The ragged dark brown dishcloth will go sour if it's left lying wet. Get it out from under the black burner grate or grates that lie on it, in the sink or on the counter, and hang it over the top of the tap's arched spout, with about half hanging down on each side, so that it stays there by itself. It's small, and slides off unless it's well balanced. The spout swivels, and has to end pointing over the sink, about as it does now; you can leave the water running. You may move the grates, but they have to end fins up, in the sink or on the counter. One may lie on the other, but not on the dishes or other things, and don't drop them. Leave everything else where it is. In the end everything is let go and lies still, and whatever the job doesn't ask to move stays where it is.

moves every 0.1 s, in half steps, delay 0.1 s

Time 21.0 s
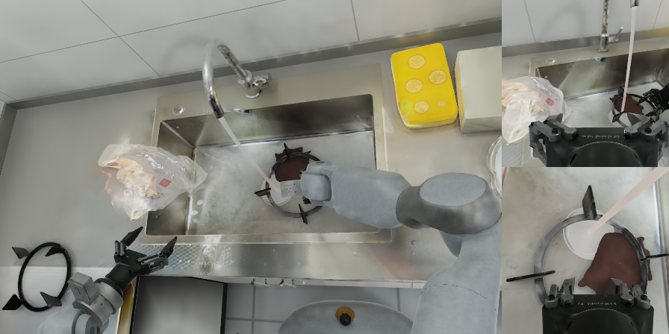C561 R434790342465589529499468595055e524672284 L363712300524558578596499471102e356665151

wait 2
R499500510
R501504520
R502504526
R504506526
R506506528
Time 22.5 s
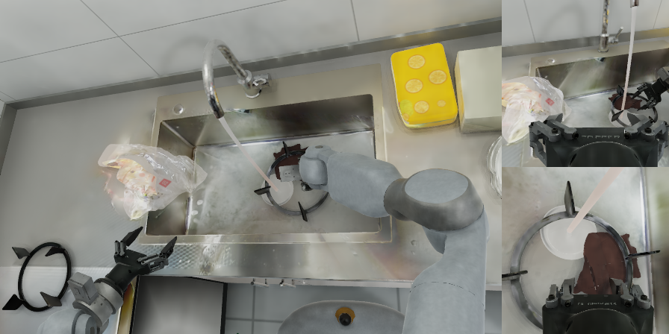C561 R434790352465589529499468595056e519672286 L363712300524558578596499471102e356665151

R503502512
R505502512
R505502508
R506502504
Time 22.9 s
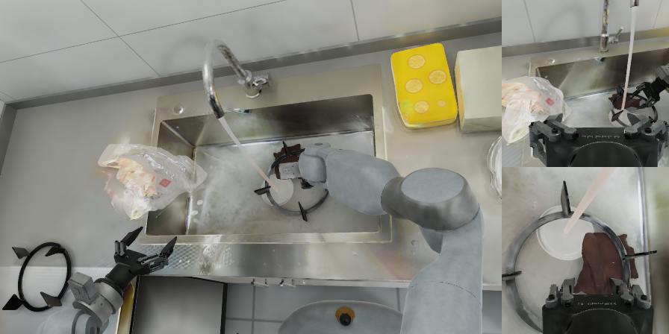C561 R433790353465589529499469595056e518672286 L363712300524558578596499471102e356665151

R506500502
R506500502
R500500500
R500500500
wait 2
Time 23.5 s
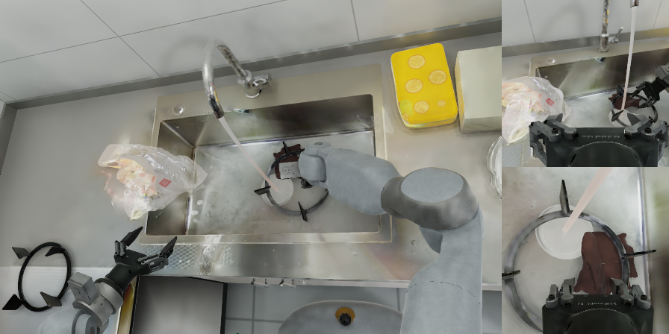C561 R434790354465589529499469595056e518672286 L363712300524558578596499471102e356665151

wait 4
R500500500500500500460 L500500500500500500483
R500498502500500500460 L500500500500500500483
R498496504500500500460 L500500500500500500488e476474498
R498498500500500502473 Le468468498
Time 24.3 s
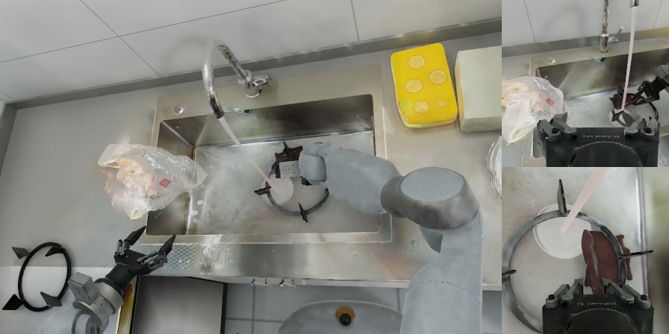C561 R434790355466589530499468595015e518672286 L363711300524557578596499471086e356664151

R496498500500500502485 L502504496
R498496502500500502487
R496478500494500502487
R496460498490498501487 Le468466500
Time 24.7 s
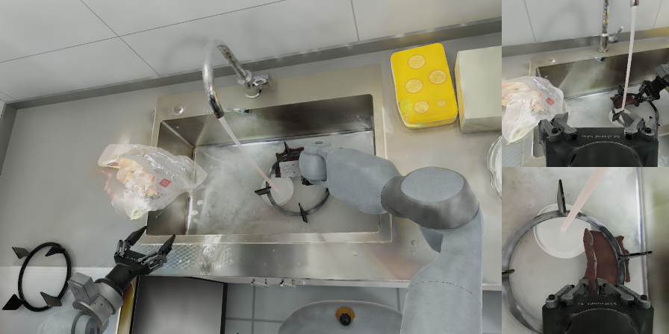C561 R434789353465590527499470596013e518670287 L363712300524558578596499471086e353661151

R496446504490498501490 Le464462500
R494444504490500501490
R492434501492500501490e520478507
R492428497492500503490e524476506
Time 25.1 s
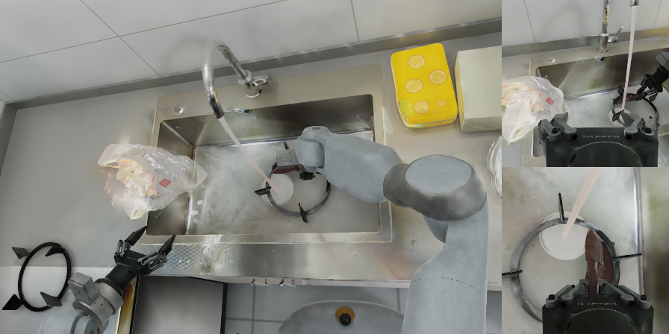C561 R435780353467592520498478598012e521665289 L363712300524558578596499471086e349657151

R488420497492500505490 Le470468504
R490416501494498504490 Le468464504
R492444503
R496446502498500502490
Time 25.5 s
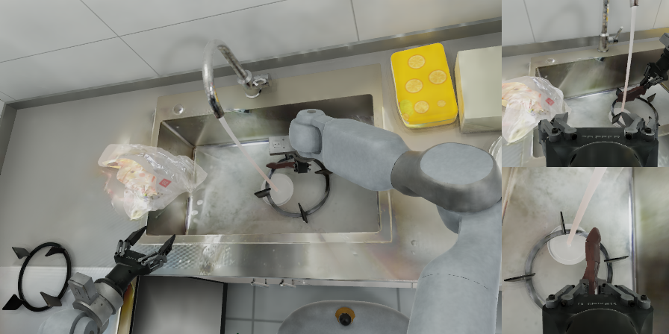C561 R435767352465592515498483599012e525660291 L363712300524558578596499471086e347654151

R498436494494500500490
R494444504 Le476472504
R496442504 Le472470506
R502436496498500502490
